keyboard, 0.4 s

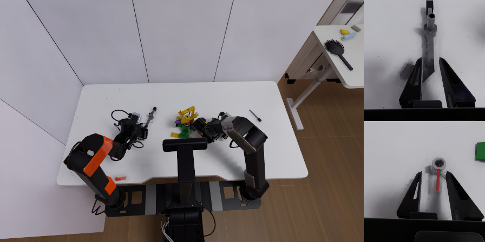R 250 893 477, 62 50 61, 70 1 -72, 35. L -187 883 467, 29 60 75, 94 -4 -33, 25. Camera 921, 1 87 49, 100 -1 0

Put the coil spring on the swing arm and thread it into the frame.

R> d11 f11 w11 q1 x1 L> d4 f13 w16 x1
